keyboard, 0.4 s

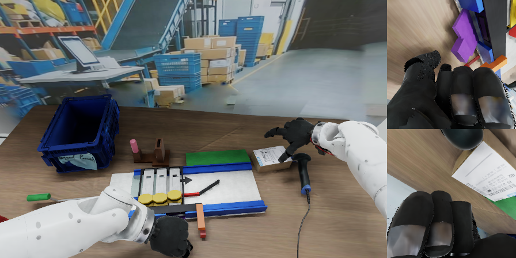R 326 608 494, -32 94 -10, 20 -4 -98, 91, tips -62 -87 189, -54 -207 189, -19 -128 102, 4 -122 105, 16 -120 95. L -50 664 196, -1 100 5, 100 1 8, 13, tips -12 122 191, -16 150 193, -21 118 118, -1 113 120, 10 115 110. Camera 684, 0 71 70, 100 1 0

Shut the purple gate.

L> d1 r3 w4 x13 thumb 11 10 -7 index 4 -8 -5
